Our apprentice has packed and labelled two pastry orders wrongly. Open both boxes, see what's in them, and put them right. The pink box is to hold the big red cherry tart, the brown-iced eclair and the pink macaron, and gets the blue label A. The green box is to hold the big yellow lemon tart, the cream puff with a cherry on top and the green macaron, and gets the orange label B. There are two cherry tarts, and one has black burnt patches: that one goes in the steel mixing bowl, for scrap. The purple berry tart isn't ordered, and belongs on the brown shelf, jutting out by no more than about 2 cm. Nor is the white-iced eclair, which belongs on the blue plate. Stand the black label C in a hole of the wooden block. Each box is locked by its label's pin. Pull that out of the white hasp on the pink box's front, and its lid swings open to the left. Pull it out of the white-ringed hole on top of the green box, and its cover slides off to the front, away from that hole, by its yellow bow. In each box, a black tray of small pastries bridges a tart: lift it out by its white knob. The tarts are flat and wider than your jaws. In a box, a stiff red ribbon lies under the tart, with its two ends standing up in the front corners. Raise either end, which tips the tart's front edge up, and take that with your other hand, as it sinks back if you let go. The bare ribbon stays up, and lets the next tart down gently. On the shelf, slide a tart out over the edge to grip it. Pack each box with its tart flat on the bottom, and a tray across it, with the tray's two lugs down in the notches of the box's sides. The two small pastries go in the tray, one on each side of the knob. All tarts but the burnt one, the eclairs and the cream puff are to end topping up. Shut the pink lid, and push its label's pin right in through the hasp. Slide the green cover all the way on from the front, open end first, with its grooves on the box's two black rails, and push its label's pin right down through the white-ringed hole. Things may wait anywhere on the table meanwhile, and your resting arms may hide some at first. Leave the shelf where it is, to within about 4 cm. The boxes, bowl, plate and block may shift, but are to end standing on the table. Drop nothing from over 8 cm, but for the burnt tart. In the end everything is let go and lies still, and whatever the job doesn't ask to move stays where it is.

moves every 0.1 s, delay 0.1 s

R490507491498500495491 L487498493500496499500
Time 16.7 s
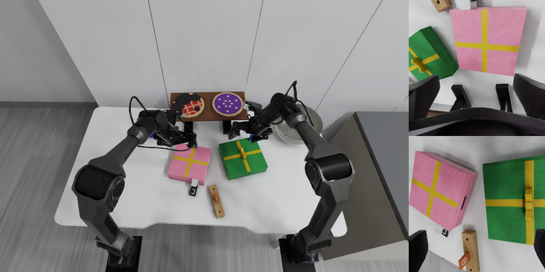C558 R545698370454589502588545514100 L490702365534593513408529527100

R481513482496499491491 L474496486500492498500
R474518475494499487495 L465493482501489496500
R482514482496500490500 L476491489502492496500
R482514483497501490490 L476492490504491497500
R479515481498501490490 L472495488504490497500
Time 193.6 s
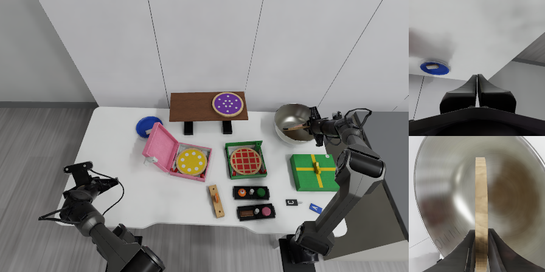C558 R619718399483580558520560423010 L417700329483578560404499474000

R502505503
R502506503
R502504503
R500500503
R499497504502501499491
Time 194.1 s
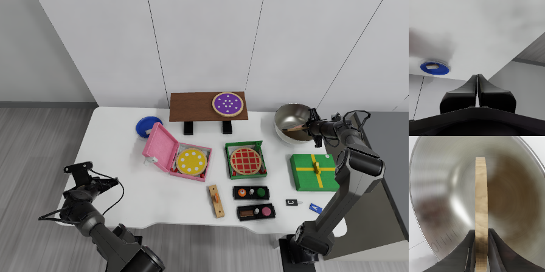C558 R619720400483579558520561423010 L417700329483578560404499474000

R499497503502501500536
R499498503502501500536
R499498503502501499527
R499498503502501499507
R499498503
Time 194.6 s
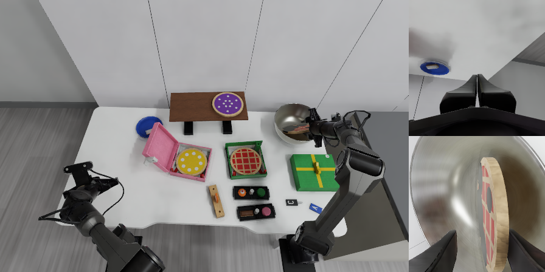C558 R619720400483579559520561424045 L417700329483578560404499474000

R499498502
R499498502
R499498502
R499498502
R499498502
R500498501
R499498501
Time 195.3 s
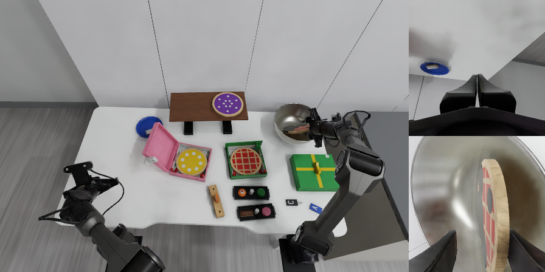C558 R620720400484579560519562424045 L417700329483578560404499474000

R498498501
R499498501
R498498501
R498498501
R498498501
R498498500
R499498500
R499498500
R499498501
R501486492500500501500 L505500503500506505506
R503474483 L510500507500512510506
R502475483 L509500506500512510506
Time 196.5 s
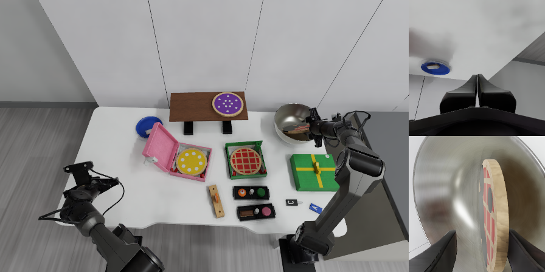C558 R620716399485578561520563425045 L418700330484577561402496478001

R500473479498498500500 L512504505499514510506
R498472476497496499500 L517506506498517511505
R485481474498489496500 L521508507498520512505
R474491476498483492500 L522508507498520512505
R464501478499478491500 L522510507498520511505
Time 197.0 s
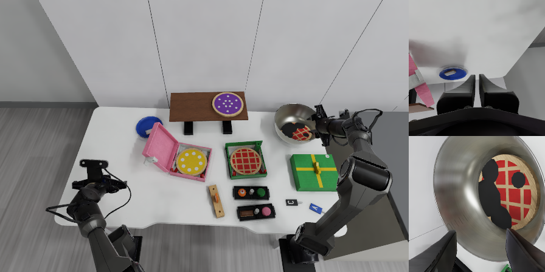C558 R617706391483578560527562427045 L426702333489577563402483503006

R459504479500475491500 L522511507498521511500
R461505481501476490495 L522511506499521511500
R464505484502477490495 L522510506499521512500
R464505484503478491500 L522510506500521512500
R463506483503477491500 L523510507501520511500
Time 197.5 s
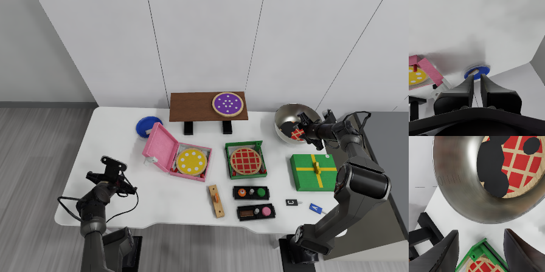C558 R603708384475580555558558442041 L435705336496576565411468533008

R463506484503477491500 L523510507501520511506
R464506485503477492500 L523509507502520511506
R465506485504478492495 L523509506503520512506
R465506485504478492495 L524509506503521512500
R464507485505478492500 L525509506504521512500
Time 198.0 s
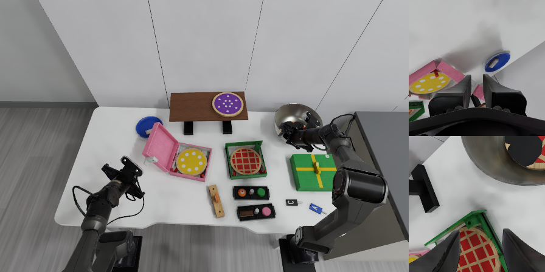C558 R588710377467581549579552468036 L445708338505574567430455555016

R464507485505478493500 L525509507504520511500
R464507485505478493500 L525509507505520511505
R464507485506478494500 L526509507506520511505
R464507485506478494500 L527509506507521511505
R464508484506477494500 L528508506507521511500
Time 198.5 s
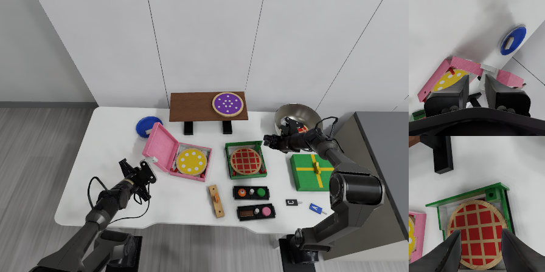C558 R573714371459581543589545499036 L456711341514571569455443568022

R464511484506477494494 L529508507508521511500
R464514483505478494494 L530508507508521510500
R463514483505478495500 L532506509510520509506
R463514483505478495500 L534504511511520508506
R463513483506478495500 L536505512512520508507
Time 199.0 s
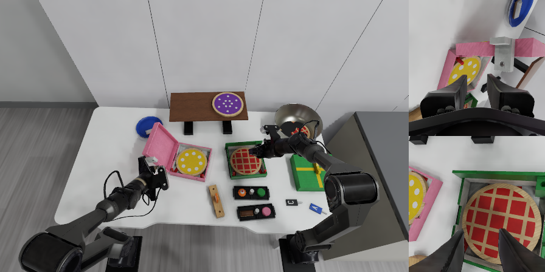C558 R558717365452580536587537533031 L468715345525567570484431571028

R463513483507478495500 L538507512513520507505
R462513483507478495495 L540507513514521505505
R462514482507479496495 L543506514514520503500
R475511487504486497500 L532502510511515501500
R476509490505487497500 L532501511511513500500
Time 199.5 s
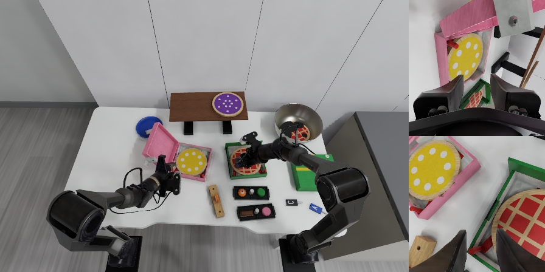C558 R542721358447579529574526562026 L483720350539558571509420560035

R473508491506486497500 L535504514512514499500
R475507493506487497500 L534504513511513499500
R470508490507485497500 L522503505506508499500
R465509489508483497500 L509504497501504499500
R472507492506487498500 L503503495
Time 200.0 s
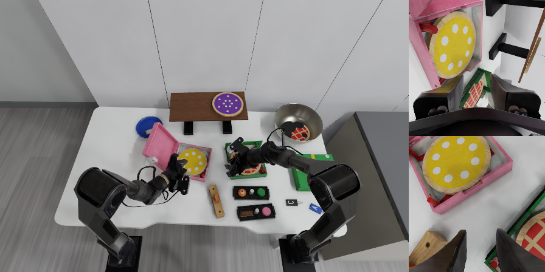C558 R532724354445579526561518577026 L491723354547553571515416552035

R472508491506487498500 L502502496
R471509491507487498500 L501501497
R472509492507488497500 L501500497
R475508492506489498500 L501500497
R479507494505492498500 L501500497
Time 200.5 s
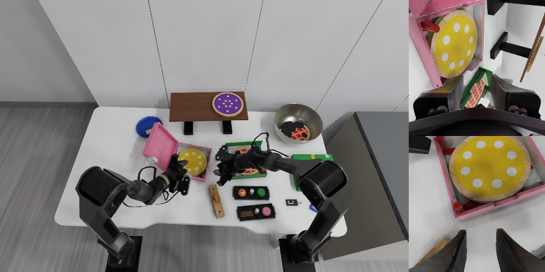C558 R521727350443579523547508588026 L491723353547553571515416552035

R482506496504493499500 L501500497
R485506497503494499500 L501500497
R487505498503495499500 L501500497
R489504498502496499500 L501500497
R490503498502497499500 L501500497
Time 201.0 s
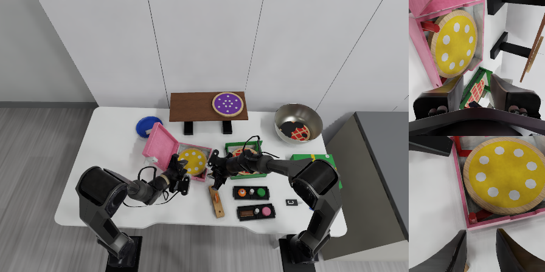C558 R515729348442579522539502592026 L491723353547553571515416552035

R490503498502497500500 L501500497
R491503498501497500500 L501500497
R494502499 L501500497
R496501499 L501500498
R498501499 L501500498
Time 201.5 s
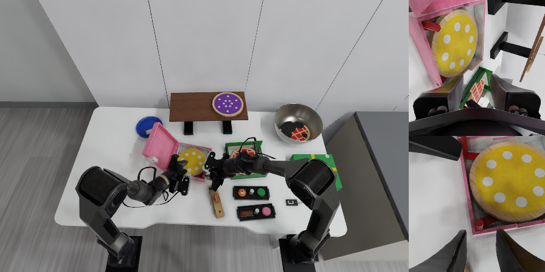C558 R513730347442578522537501593026 L491723353547553571515416553035

R498501499
R498501499
R498501499
R498501500
hold
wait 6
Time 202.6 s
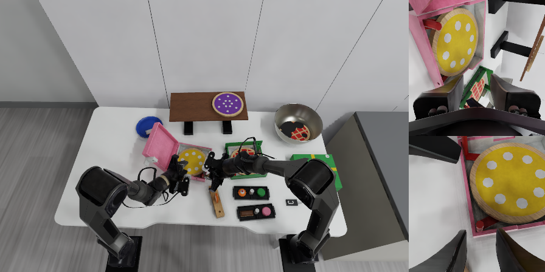C558 R513730347442578522536501593026 L492723353548553570515416553035

hold
R496506502
R493511503
R492513504
R492511504
R493509504
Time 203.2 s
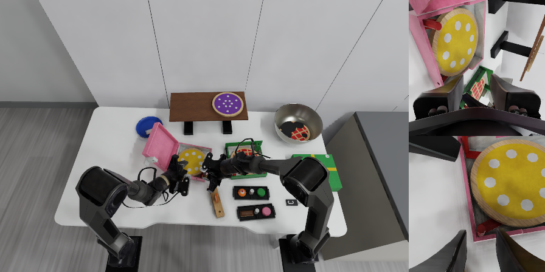C558 R511734348442579521536501593026 L492723353548553570515416553035

R494506503
R494506502
R494505501
R494506502
R496503501
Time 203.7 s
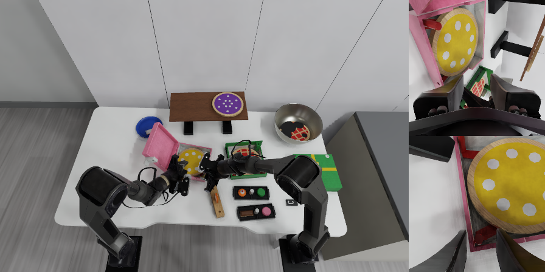C558 R508737349442579522537501593026 L492723353548553570515416553035

R498500499
R499498499500500500495
R499499499500500500495
R500498500500500501490
R500498500500499501490
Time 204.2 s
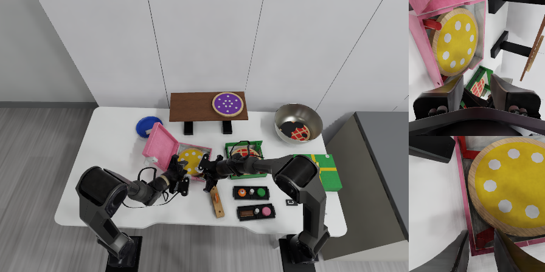C558 R508737349443579522537501593016 L492723353548553570515416553035

R500499500500499500491
R500499499499500500493
R499498499499500501495
R500499499500500501495
R500499499500499501495
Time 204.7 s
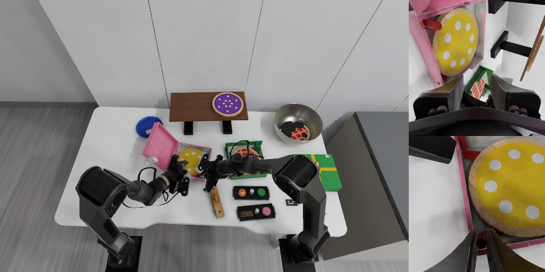C558 R508737349443579522536500593009 L492723353548553570515416553035

R500499499499500501495
R500499499499500500505
R499499498
R499499499
R500499499
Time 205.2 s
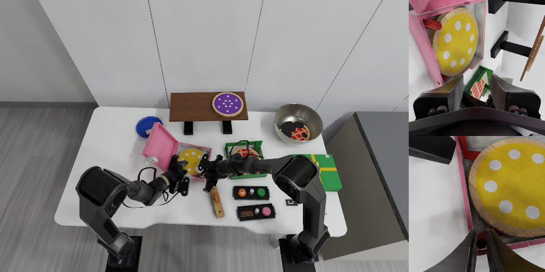C558 R508737349443579522536500593009 L492723353548553570515416553035

hold
hold
R501490502495500502500
R502481505490500504500
R503479506484500504500
R504480506480500504500
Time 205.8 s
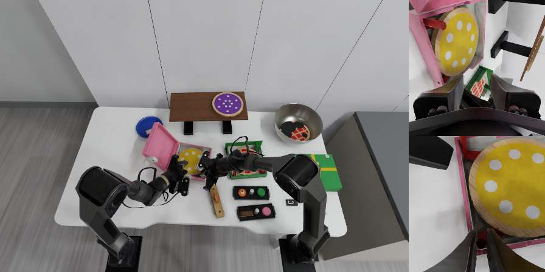C558 R508733351441579513535512593009 L492723353548553570515416553035

R504478508478500504500
R505478509478500504500
R506478510477500504500
R506479511477500504500
R507479512477500504500
